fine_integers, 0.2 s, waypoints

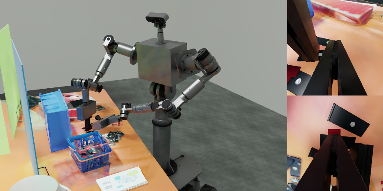R 519 -209 18, 1 0 -100, -95 -30 -1, 0. L 482 -210 19, 13 -89 -44, -99 -15 3, 0. Base. Camera 1479 1182 840, -68 -64 -34, -68 73 0
51858,-20889,1793,-25312,18483,-71,0,48175,-20959,1875,16752,-14130,10216,0,0,0,0

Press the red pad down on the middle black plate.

51856,-20913,1632,-25334,18541,-25,0,48191,-20930,1867,16841,-14056,10089,0,-5,-2,-5
